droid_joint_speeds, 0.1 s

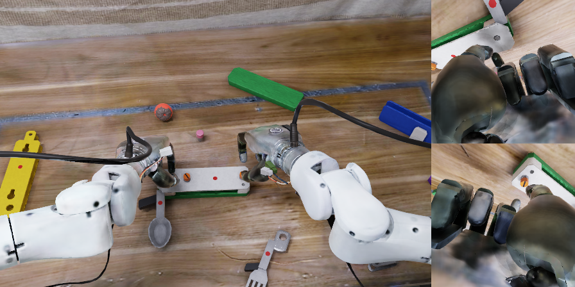R joints -11 -57 -65 -136 -25 -63 22, 521 -91 78, 15 28 -95, -98 14 -11, 19, tips -8 -145 243, -8 -170 242, 5 -144 145, 30 -140 147, 46 -147 132. L joints -13 53 94 -122 -11 55 7, 538 48 58, 1 -25 -97, 99 17 -3, 2, tips -40 158 227, -40 169 226, -22 150 141, 1 149 140, 15 160 128. Camera 29 42 881, 57 -9 -82, -15 -99 0

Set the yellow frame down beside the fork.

[-0.04, -0.53, 0.23, -0.05, 0.25, 0.61, -0.11, 0.78, 0.000, 0.000, 0.000, 0.000, 0.000, 0.000, 0.000, 0.000, 0.000, 0.000, 0.000, 0.000, 0.000, 0.000, 0.000, -0.06, 0.15, -0.21, -0.29, -0.19, 0.35, -0.01, 0.93, 0.000, 0.000, 0.000, 0.000, 0.000, 0.000, 0.000, 0.000, 0.000, 0.000, 0.000, 0.000, 0.000, 0.000, 0.000]
